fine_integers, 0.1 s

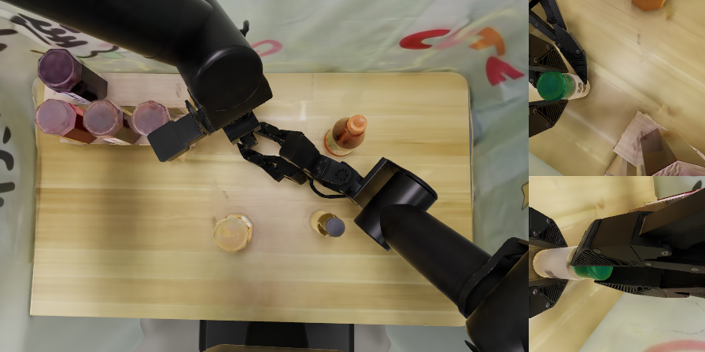R 291 73 31, 39 78 -50, 89 -45 0, 36. L 295 79 92, 0 0 -100, 85 53 0, 33. Camera 161 4 785, 7 4 -100, 3 -100 -4
29127,7320,3080,-19901,-12237,-11517,3638,29522,7918,9238,-15182,-27480,34,3256

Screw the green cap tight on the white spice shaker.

29121,7318,3073,-19901,-12238,-11512,0,29388,7921,9159,-15428,-27303,-20,0
